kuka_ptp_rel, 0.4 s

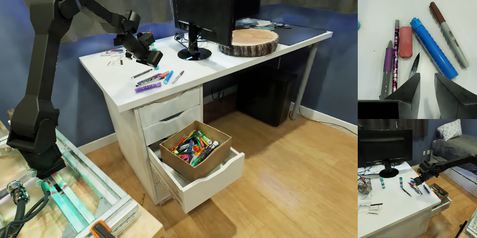R joints 24 128 96 -22 16 20, 529 186 85, 63 -3 -78, -2 -100 2, 13. Camera -35 -506 413, 58 58 -57, 67 -74 -7

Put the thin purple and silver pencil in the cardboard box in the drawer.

PTP_REL {A1 3.68, A2 3.65, A3 5.74, A4 -7.29, A5 0.10, A6 3.38}
GRIP(13.0)
